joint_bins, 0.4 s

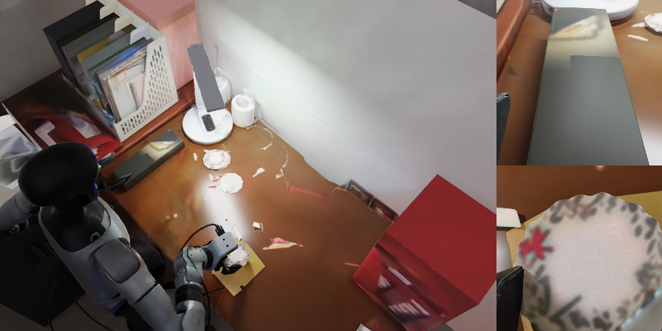R joints -6 -65 40 -37 85 3 -63, 245 -210 46, 69 -18 -70, -28 -96 -2, 65. L joints 47 27 2 -24 -25 -24 -4, 183 228 82, 99 -3 -14, -2 -100 1, 81. Camera -19 -541 1154, 38 39 -84, 71 -70 0

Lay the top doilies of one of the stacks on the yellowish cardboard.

128 128 127 128 130 128 128 77 128 128 128 128 128 128 128 255
